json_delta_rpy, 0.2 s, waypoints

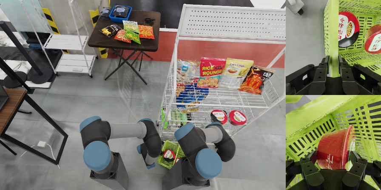R 205 -386 132, -28 38 -88, -52 71 47, 69. L 256 -134 188, -15 -35 -93, -36 -85 38, 17. Camera -165 48 1849, 56 2 -83, 6 -100 2

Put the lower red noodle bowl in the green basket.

{"right": {"position": {"x": 0.0, "y": 0.0, "z": -4.3}, "rotation": {"roll": 0.0, "pitch": -0.1, "yaw": 0.0}, "grip": 0.34}, "left": {"position": {"x": -0.2, "y": 0.6, "z": -0.4}, "rotation": {"roll": 0.0, "pitch": 0.1, "yaw": -0.5}, "grip": 0.00}}
